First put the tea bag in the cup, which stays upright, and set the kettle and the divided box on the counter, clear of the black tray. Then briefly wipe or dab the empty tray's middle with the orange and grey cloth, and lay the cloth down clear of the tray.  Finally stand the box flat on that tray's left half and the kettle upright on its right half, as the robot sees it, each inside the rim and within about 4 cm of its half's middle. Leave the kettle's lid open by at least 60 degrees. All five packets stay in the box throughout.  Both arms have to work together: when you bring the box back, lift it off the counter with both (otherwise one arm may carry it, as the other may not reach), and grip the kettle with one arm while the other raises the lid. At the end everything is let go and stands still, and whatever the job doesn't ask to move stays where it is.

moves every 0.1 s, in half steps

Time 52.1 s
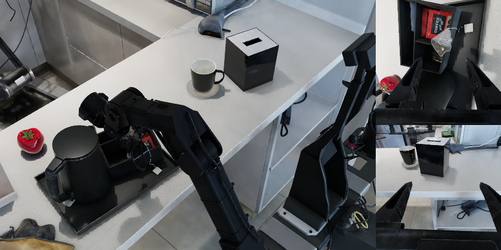C545 R625699501427504568568505573101 L465707436507586551557538427064

L492522506497506495500
L490520505499506496500
L491522504497504495500
L491520502497504497500
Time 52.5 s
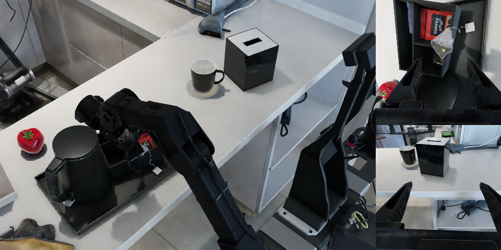C545 R625699501427504568568505573101 L463710438511586550554537424064

L493516504
L493516504499504498500
L495514503
L498510501
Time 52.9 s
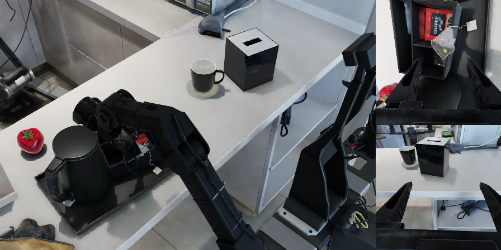C545 R625699501427504568568505573101 L462713439512586549552537422064

L499504498
hold
hold
L502522509499500498500
L505542520
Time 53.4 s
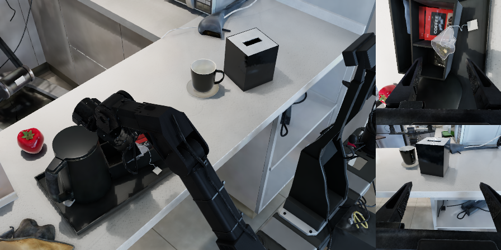C545 R625699501427504568568505573101 L462714439512586549551537423064

L507552525
L514552525497500495500
L510546522
L509544519
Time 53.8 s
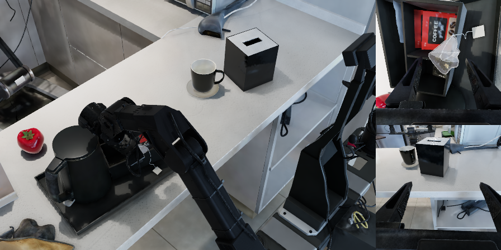C545 R625699501427504568568505573101 L463723444514586549552536422064

L507528512499500498464
L505512504499500498464
L502504501498500499478
L502502501498500499494
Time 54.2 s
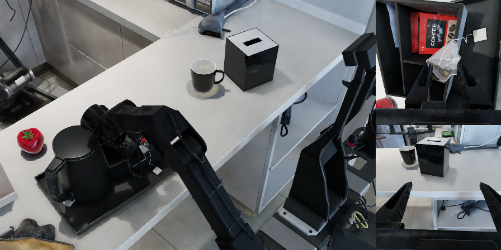C545 R625699501427504568568505573101 L464725445514586549552536422034

L502502501498500499494
L502502501498500499494
L502478501498500499504
L502456501
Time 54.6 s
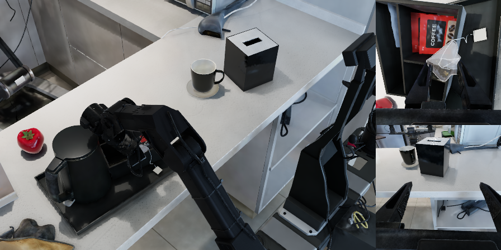C545 R625699501427504568568505573101 L464725445515587548552534422034

L499444502
L499442502
L499464502
L499486502
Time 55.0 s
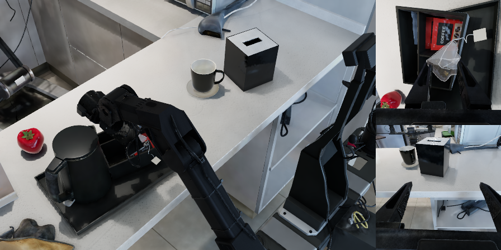C545 R625699501427504568568505573101 L463714445514586549552536422034

hold
hold
L515488521504494495500
L526474541509490492500
L537472559513492491500
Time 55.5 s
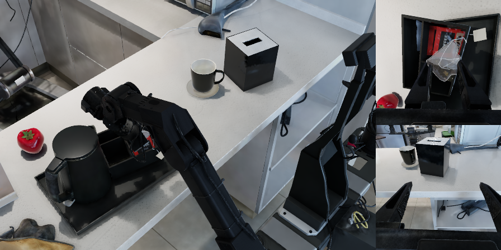C545 R625699501427504568568505573101 L467713450516584551557534426034

L540474565515490492500
L542480564515490490500
L545488563516490488500
L545494561516486486500
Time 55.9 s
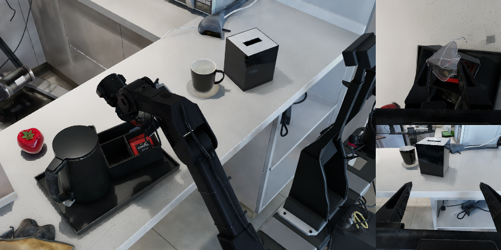C545 R625699501427504568568505573101 L474710463517577561567536436034

L545494561519486485500
L547494561521484483500
L545496561521482483500
L548500557523482484500
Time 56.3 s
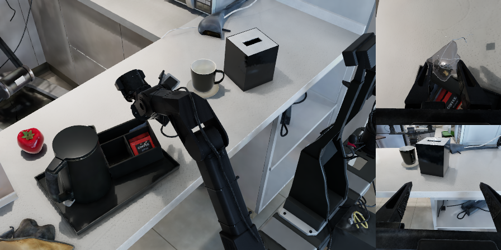C545 R625699501427504568568505573101 L481710474517567572579535449034

L548500557524482482500
L548502557524482480500
L546502559524480480500
L546506557524480482500
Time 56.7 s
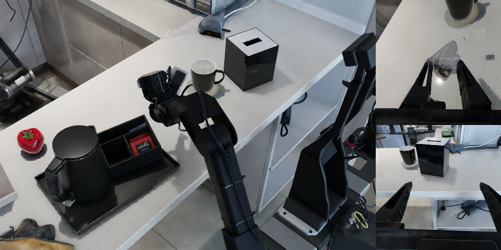C545 R625699501427504568568505573101 L490709488512548587591530472034

L548508557524480482500
L548514559521482479500
L548518559520482481500
L547518561518482482500
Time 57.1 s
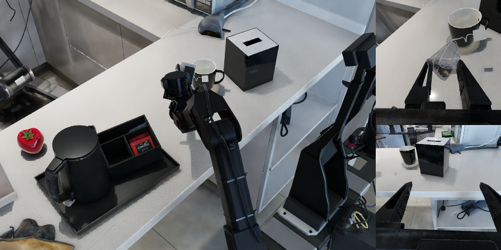C545 R625699501427504568568505573101 L498708500503531595598520491034

L549520562518486482500
L549520562515488484500
L545518561515486485500
L530512540509494492500
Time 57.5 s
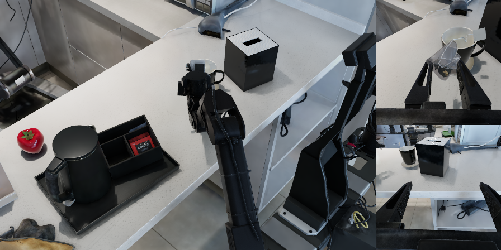C545 R625699501427504568568505573101 L506710511496521598600510502034

L529512535506496493500
L521506537507492491500
L527504537509494492500
L524506526505498495500
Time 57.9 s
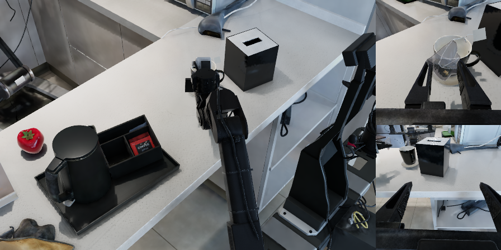C545 R625699501427504568568505573101 L509710517492517598600505507034

L517508521503498497500
L511504520503496497500
L512502518503496497500
L514504516503498497500
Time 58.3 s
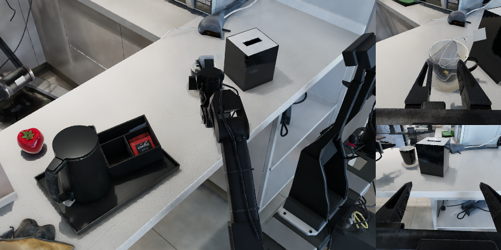C545 R625699501427504568568505573101 L512710521490514599600503509034

L513506514503498497500
L511506513501498496500
L511504513501498496500
L509502513
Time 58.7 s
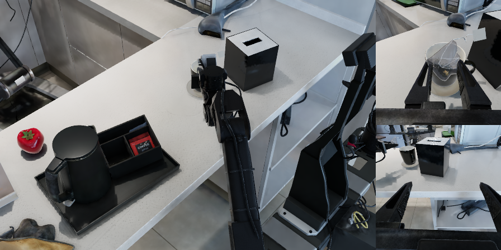C545 R625699501427504568568505573101 L514710523489512599599502511034

L506504508
L503506503
L502504501
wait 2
L499502525
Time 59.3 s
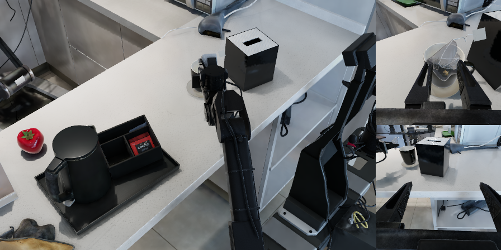C545 R625699501427504568568505573101 L514711525489512599599501511034

L496504549497500497500
L495508561494500498500
L493512562492500498500
L495524548
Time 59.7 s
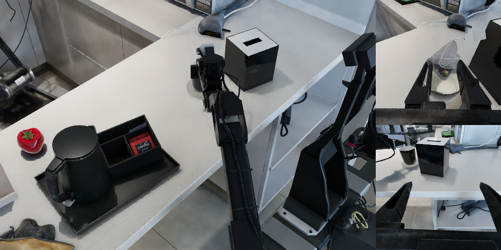C545 R625699501427504568568505573101 L513710534489516598599500511034

L496536534
L499550518
L500552508
L501532502
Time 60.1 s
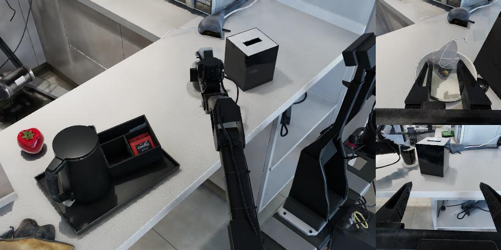C545 R625699501427504568568505573101 L513718539489517598599500511034

L500510500
L500502500498500499514
L500498500500500500510
L500498500500500500505
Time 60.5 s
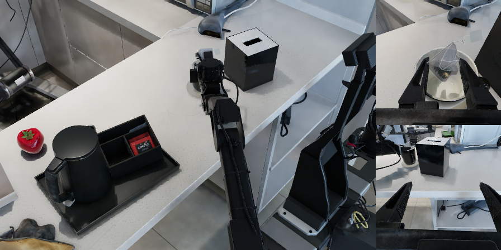C545 R625699501427504568568505573101 L513718539489517598599500511044

hold
hold
hold
L502478494
L501456490
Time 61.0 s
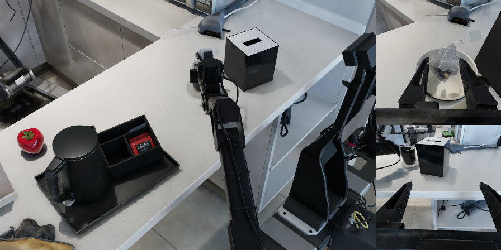C545 R625699501427504568568505573101 L513718538489518598599500511044

L501440488
L501428488
L502448492
L501474496
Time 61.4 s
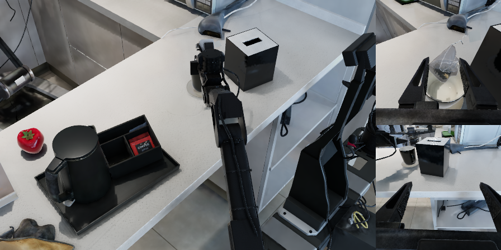C545 R625699501427504568568505573101 L513708537489517598599500511044

L501494498
hold
hold
hold
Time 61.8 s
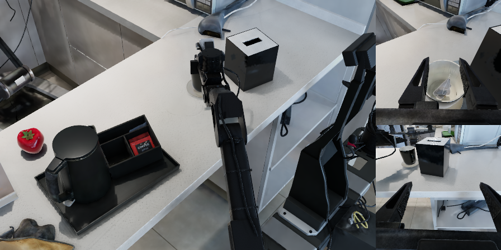C545 R625699501427504568568505573101 L513707536489517598599500511044

hold
hold
hold
hold
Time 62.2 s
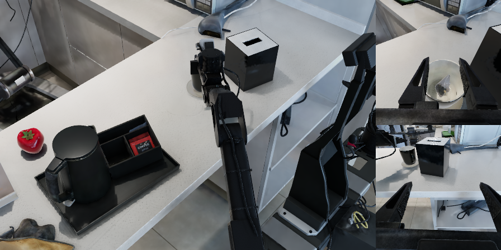C545 R625699501427504568568505573101 L513708536489517598599500511044

hold
L488502476498498499500
L474506451494496498500
L464500436492496498500
L455482431496494499500
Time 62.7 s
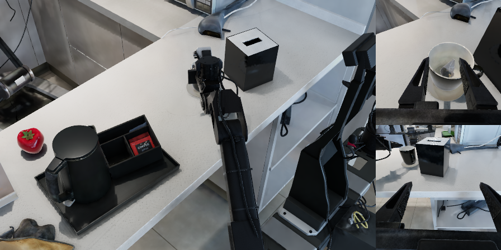C545 R625699501427504568568505573101 L510712527488523596599500513044

L455478431496494499500
L462482431495496496500
L462484431493494496500
L460482430492492498500
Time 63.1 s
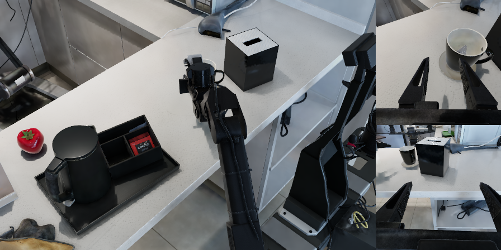C545 R625699501427504568568505573101 L503712514484530594599499517044

L459482432492492498481
L461482433493494496481
L462484431491492495489
L462486431488492497500
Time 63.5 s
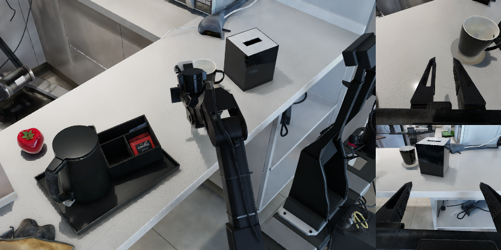C545 R625699501427504568568505573101 L496711501481537591598498521025

L462486431487492496500
L462486431487490496500
L462488431488490497500
L462490431488492497500
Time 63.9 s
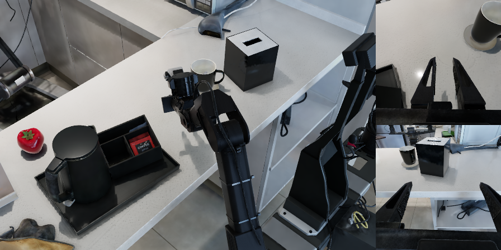C545 R625699501427504568568505573101 L489711488477547585596497528025

L462492431487492496500
L462492431487490496500
L462494431488490497500
L462496431488492497500
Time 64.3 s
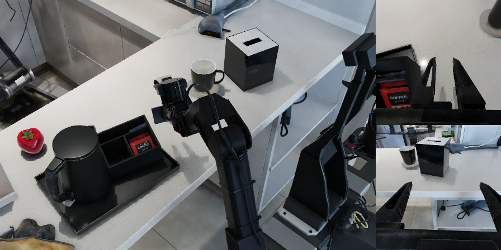C545 R625699501427504568568505573101 L482712475473556579594498534025

L462500431488492497500
L461500433488492497500
L461504433490492497500
L461506433491492495500
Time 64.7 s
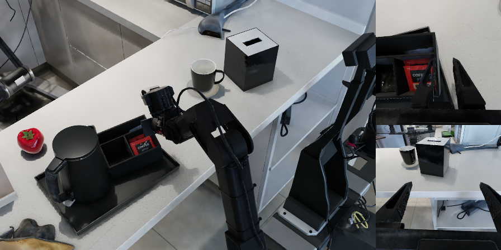C545 R625699501427504568568505573101 L475714462471563572592498538025

L461510433491494495500
L460510435492494498500
L474506459496496499500
L479506465496496499500
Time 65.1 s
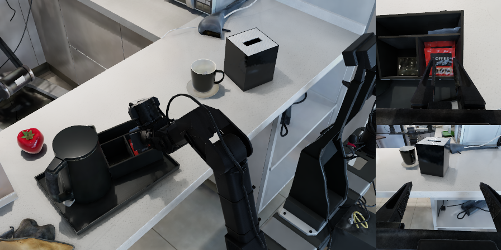C545 R625699501427504568568505573101 L469716452470567568591499541025

L481508463496498499500
L476510460496496499500
L483506472
L488504478498498499500
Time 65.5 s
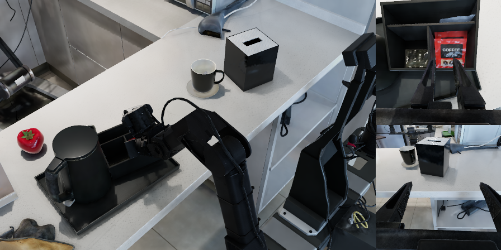C545 R625699501427504568568505573101 L466718447469569566590499543025

L489502480
L487502480498498499500
L488502482
L490502485
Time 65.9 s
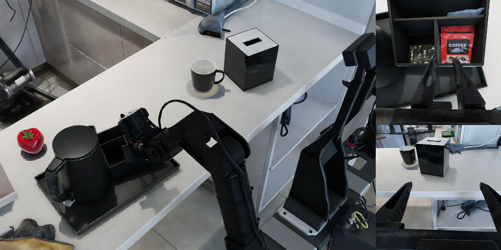C545 R625699501427504568568505573101 L464719443469570564590500543025

L492502485498498499500
L492502485
L491500487
L493498490
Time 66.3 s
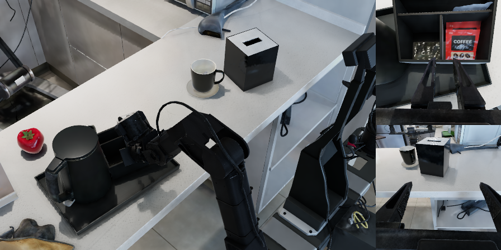C545 R625699501427504568568505573101 L463720441469571563590500544025

L497498495
hold
L499496498
L499496498
L498496499
L498496499
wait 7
L493514510
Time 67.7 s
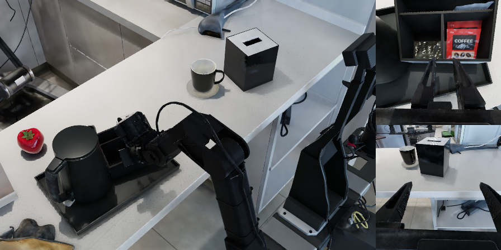C545 R625699501427504568568505573101 L462720441469571564590500544025

L488528521
L485540531
L486548534
L487544532
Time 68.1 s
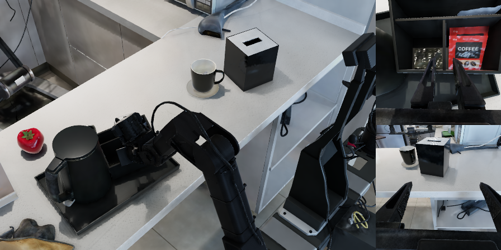C545 R625699501427504568568505573101 L459725446469570564590501543025

L487540530
L492530521
L496522513
L498512508499498498476
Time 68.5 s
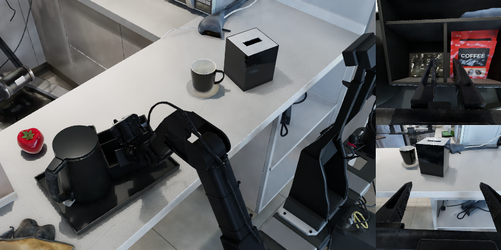C545 R625699501427504568568505573101 L458729449469571564590500544018

L498506506501498498476
L501504504500500500490
L499506502
L499506502
L499506502
L499480502501498502496
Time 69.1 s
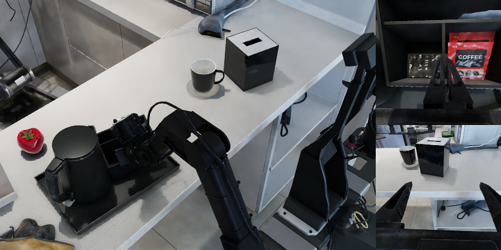C545 R625699501427504568568505573101 L458729449470571564590499544006

L498452501503498503496
L499430504505498505496
L496412505508498509496
L510408515510498509497
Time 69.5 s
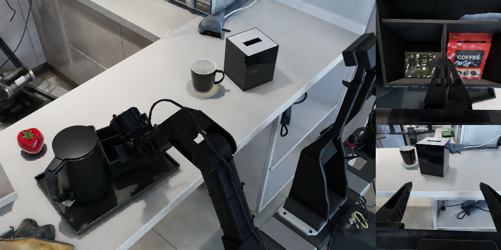C545 R625699501427504568568505573101 L459723447470573561589499546005

L526404524511496512497
L548422528510496509497
L560436530510496507497
L565450529509494505497
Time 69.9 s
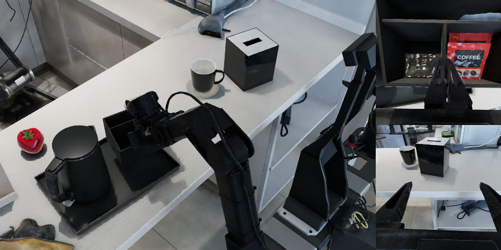C545 R625699501427504568568505573101 L467714450466571561587500549005

L568458526509492505497
L570464526509492505497
L571468529509492505497
L571472529509492505497
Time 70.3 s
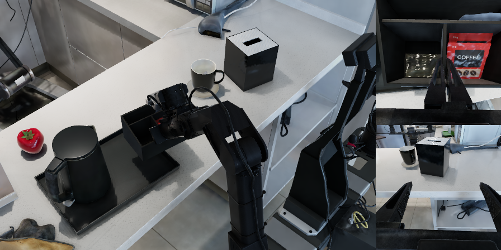C545 R625699501427504568568505573101 L482712453460572557582500557005

L571478529509490505497
L571484527510490503497
L571488527510490503497
L570492526508490502497
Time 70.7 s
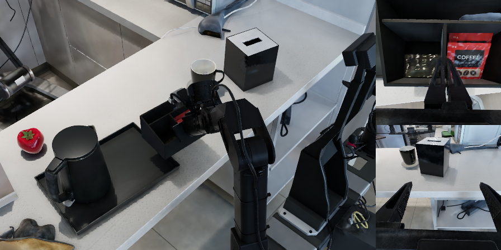C545 R625699501427504568568505573101 L495713456455571554577500564005

L570496526508492502497
L569504528508492502497
L567508527506492500497
L565516527506494500497
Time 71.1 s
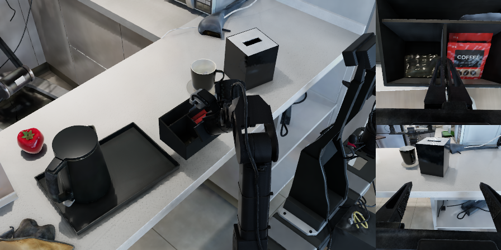C545 R625699501427504568568505573101 L506716459452571552572499569005

L561522528506494502497
L549534524506494502497
L536540521506496502497
L519528514506496502497
